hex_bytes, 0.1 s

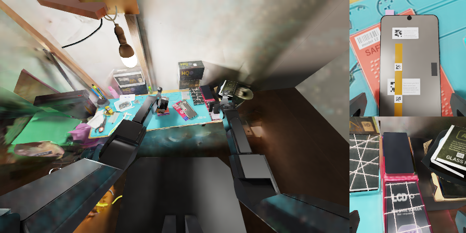R 285 512 395, 7 53 85, 99 -12 -1, 99. L -107 598 446, 12 86 49, 97 0 -24, 87. Base. Camera 634, 0 87 50, 100 0 0

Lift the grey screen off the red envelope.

8008008008008008000217F48068238027ED7FA248800800800
